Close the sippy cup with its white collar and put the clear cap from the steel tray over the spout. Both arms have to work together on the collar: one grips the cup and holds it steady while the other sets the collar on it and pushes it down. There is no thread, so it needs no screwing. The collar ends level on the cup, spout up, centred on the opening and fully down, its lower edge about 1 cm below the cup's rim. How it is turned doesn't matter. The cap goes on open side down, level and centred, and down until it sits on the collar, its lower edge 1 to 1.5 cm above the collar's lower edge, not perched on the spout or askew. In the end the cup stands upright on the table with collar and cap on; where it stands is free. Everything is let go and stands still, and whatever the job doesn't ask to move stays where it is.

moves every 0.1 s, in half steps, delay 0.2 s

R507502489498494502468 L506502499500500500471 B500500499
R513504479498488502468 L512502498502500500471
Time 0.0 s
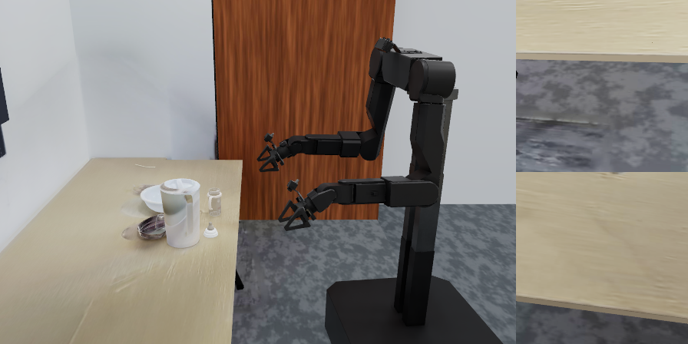C520 R501672759414551497490488599099e618651780 L521675622418553477484518597099e638651634

R532508454493476505480 L531506496504502497483
R549508434491466509500 L545508492506502497500
R567514416489456509500 L565506478504502497500
R572512406487450510500 L578506476505504495500
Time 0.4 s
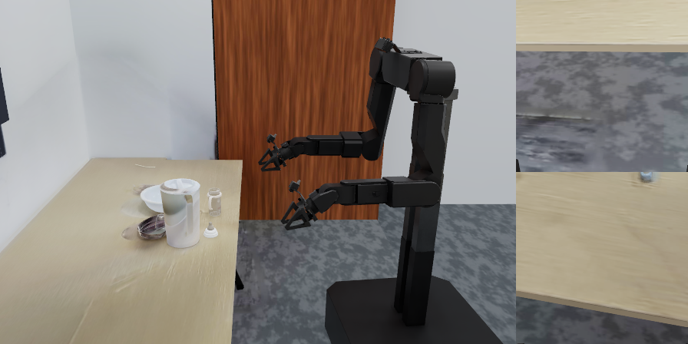C520 R504672752413548485480493598065e620651781 L524676623419554480487516598068e641651634

R573512402487446510500 L590508473507506495500
R575514401487446510500 L592508473507506495500
R575520403489448511500 L592506471505504493500
R579532401487448508500 L588504477507506495500
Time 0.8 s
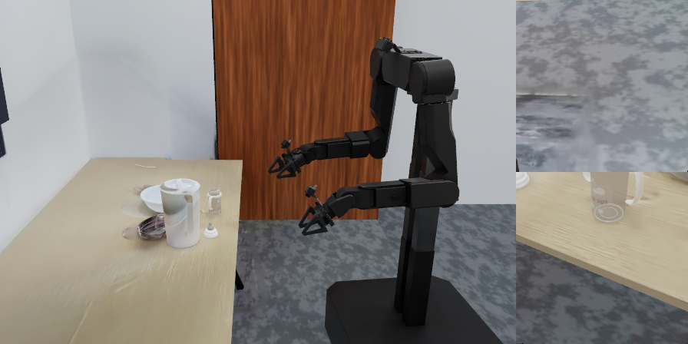C520 R517672732420535451448501585066e626650786 L539680621420559488492510599069e655648630

R581540403487446506500 L579502478507506495500
R576542407489446505500 L576504475505504495500
R563534415493452507500 L563502478502504496500
R556528420491456509500 L559502481502502496500
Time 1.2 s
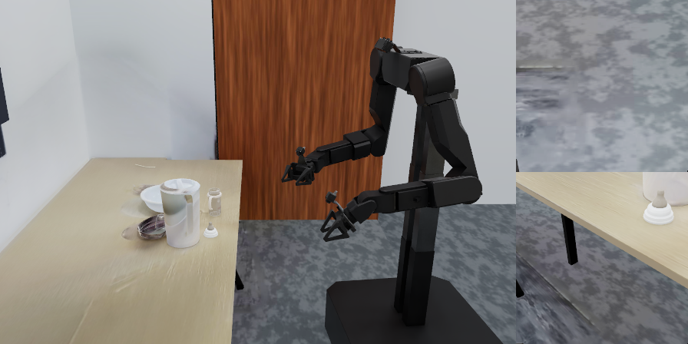C520 R531673713439520424423504563066e624649789 L554683619423563495498505600069e668644625

R555528430493460507500 L549500482504502497500
R550530438496464503500 L542498485
R539522450496472503500 L532496484500502500500
R532522456498478502500 L528496489502502498500
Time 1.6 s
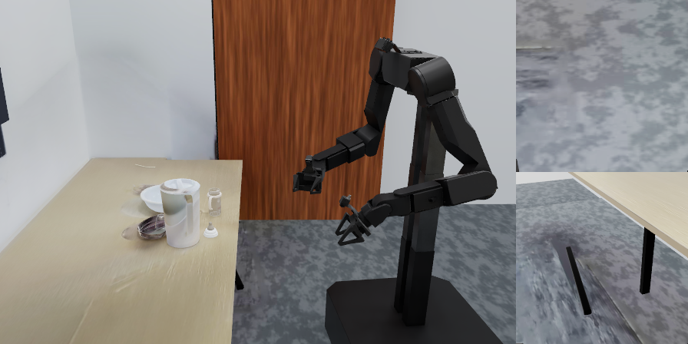C520 R544676695467508406406501534066e614648788 L567685617425566500501501600069e679638622

R525516465498484500500 L518496488
R520512472498488500500 L511494489
R510510485500492500500 L505494493
R507510491 L503492492
